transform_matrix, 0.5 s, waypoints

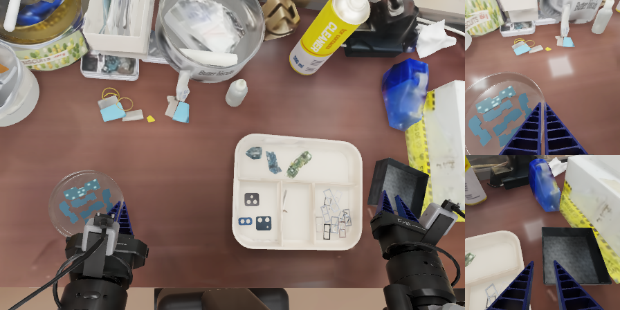R 314 -255 82, 78 -27 -57, -33 -94 0, 30. L 309 282 70, 80 -14 -58, -17 -99 0, 6. Camera 313 214 720, 13 -21 -97, -3 -98 20
right matrix: 0.536 -0.330 0.777 0.314 -0.189 -0.944 -0.271 -0.255 0.823 -0.002 -0.568 0.082; gripper: 0.030
left matrix: 0.571 -0.165 0.804 0.309 -0.093 -0.986 -0.136 0.282 0.815 0.003 -0.579 0.070; gripper: 0.006

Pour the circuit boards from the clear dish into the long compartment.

right matrix: 0.540 -0.328 0.775 0.315 -0.188 -0.945 -0.269 -0.255 0.820 0.000 -0.572 0.082; gripper: 0.031
left matrix: 0.547 -0.317 0.774 0.311 -0.182 -0.948 -0.259 0.251 0.817 0.001 -0.577 0.072; gripper: 0.000
